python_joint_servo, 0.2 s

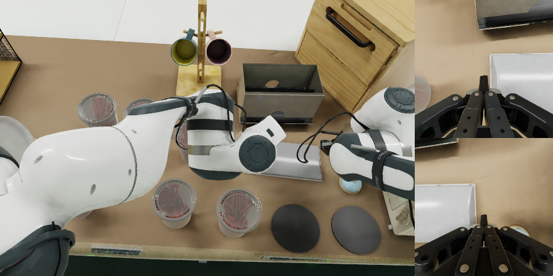R joints 18 -13 -19 -151 -8 148 12, 456 -381 56, 17 0 -99, -9 -100 -1, 0. L joints -60 17 6 -115 45 148 -82, 473 -112 77, 56 -5 -83, -9 -100 0, 0. Camera 2 6 857, 53 -1 -85, 3 -100 4
right.servo_j([0.310, -0.223, -0.335, -2.642, -0.137, 2.578, 0.204])
right.gripper.move(0.000)
left.servo_j([-1.050, 0.300, 0.104, -2.003, 0.785, 2.591, -1.431])
left.gripper.move(0.000)

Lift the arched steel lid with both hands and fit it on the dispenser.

right.servo_j([0.308, -0.217, -0.334, -2.640, -0.150, 2.582, 0.200])
left.servo_j([-1.056, 0.327, 0.124, -2.008, 0.826, 2.609, -1.479])
